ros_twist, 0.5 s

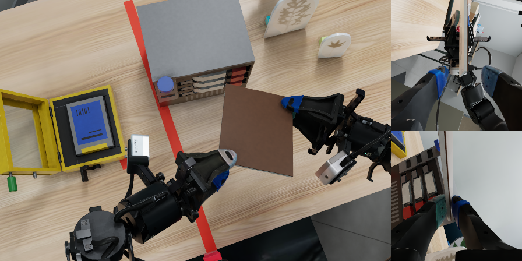R 261 -195 182, 67 74 5, 25 -29 92, 4. L 199 -71 238, 21 -91 -35, 27 -29 92, 38. Camera 137 -2 817, 21 -8 -98, -35 -94 0

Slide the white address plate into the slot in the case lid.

right_twist: {linear: {x: 0.000, y: 0.000, z: 0.000}, angular: {x: 0.00, y: 0.00, z: 0.00}}
right_gripper: {position: 0.000}
left_twist: {linear: {x: 0.007, y: -0.031, z: -0.011}, angular: {x: 0.00, y: 0.00, z: 0.00}}
left_gripper: {position: 0.038}
